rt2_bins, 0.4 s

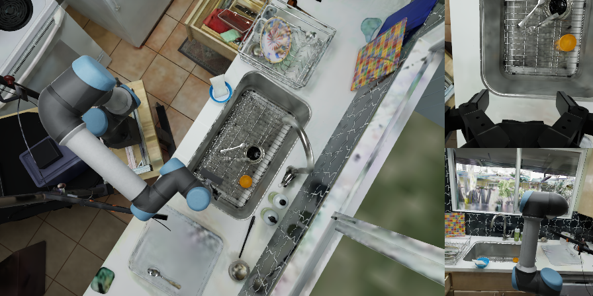R 392 -390 463, 4 10 -99, 69 -72 -4, 85. Camera 474 -352 1576, 3 9 -100, 96 -26 0

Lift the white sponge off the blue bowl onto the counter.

0 161 209 115 128 125 166 0
